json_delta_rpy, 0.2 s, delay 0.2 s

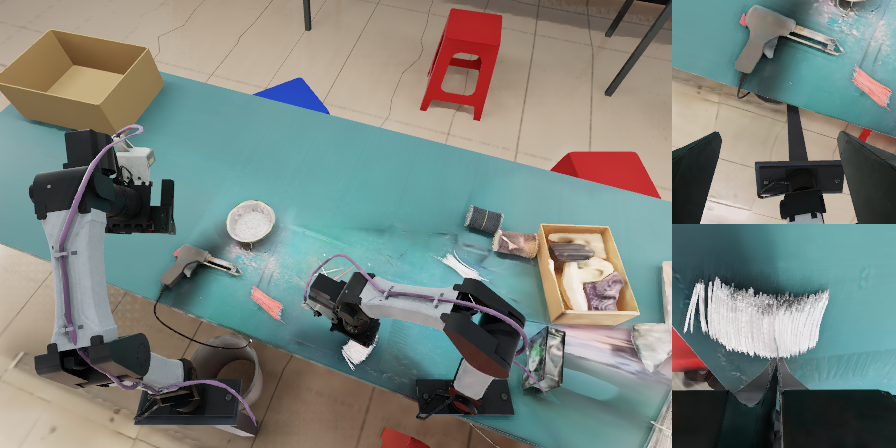R 122 -97 35, -1 -2 -100, 88 -48 1, 0. L 274 351 305, 46 -1 -89, -2 -100 0, 87. Camera -135 -22 978, 53 0 -85, 0 -100 0

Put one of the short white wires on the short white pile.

{"right": {"position": {"x": -0.7, "y": -0.8, "z": 0.9}, "grip": 0.20}}
